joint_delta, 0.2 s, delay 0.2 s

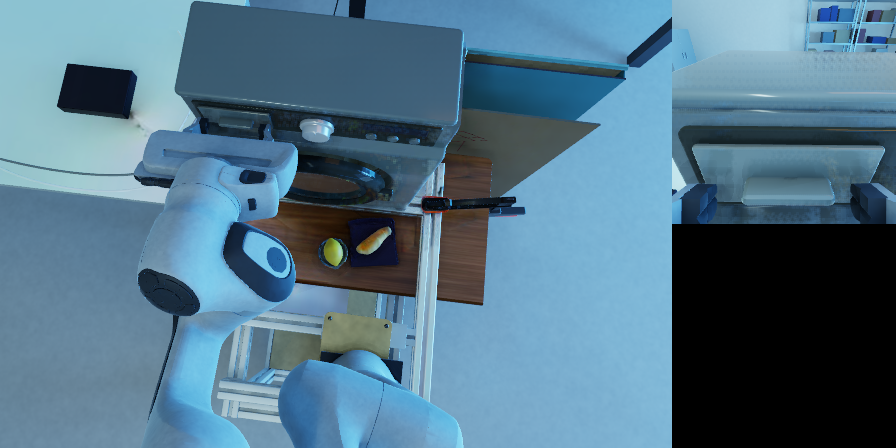R joints -14 -50 54 -165 -4 181 94, 379 242 434, 87 1 -50, 1 -100 0, 76. Camera 138 61 1081, 18 3 -98, 12 -99 0

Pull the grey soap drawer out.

R501494501496502499503499
